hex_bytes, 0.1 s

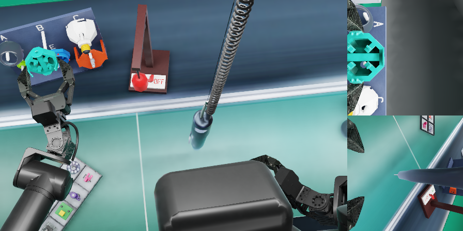R 188 1080 159, -62 65 44, 56 -2 83, 76. L -355 971 449, -29 -1 96, 96 0 29, 80. Camera 1217, 0 96 29, 100 0 0

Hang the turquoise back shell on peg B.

76888579680175080932C8008008008008008004B9
